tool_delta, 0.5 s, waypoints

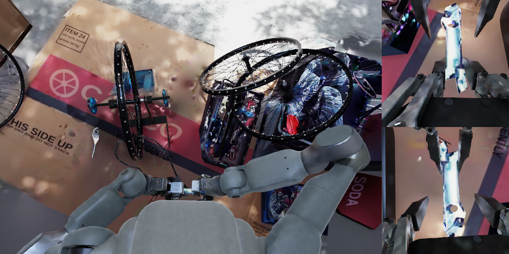R 35 1291 135, -38 92 0, 1 0 100, 75. L -13 1291 135, 64 77 -2, -2 0 -100, 27. Camera 1461, 0 95 31, 100 0 0

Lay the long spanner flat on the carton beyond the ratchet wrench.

R485500427500499500526 L418504444517500480473
